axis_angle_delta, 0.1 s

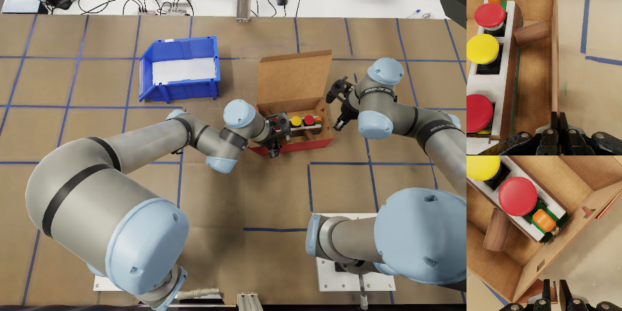R 421 -333 109, -2 0 -100, 77 -64 -1, 12. L 349 -118 92, 3 -50 -87, -99 -14 5, 4. Camera 28 52 959, 31 -1 -95, 0 -100 1

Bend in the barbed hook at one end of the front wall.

right position: -0.7 0.4 1.1; rotation: -0.01 -0.02 -1.00 22.1; gripper: 2.6
left position: 0.0 0.0 0.0; gripper: 0.0
